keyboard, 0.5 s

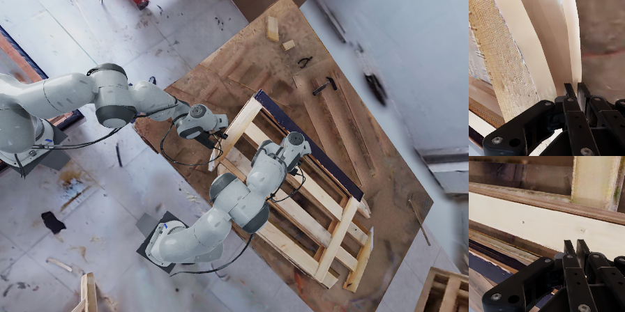R 890 1190 146, 51 84 -20, -68 53 50, 9. L 551 1328 288, 64 76 -12, -59 58 56, 9. Camera 1405, 42 90 12, 90 -43 0

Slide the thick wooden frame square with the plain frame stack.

R> x1 L> d8 r4 s6
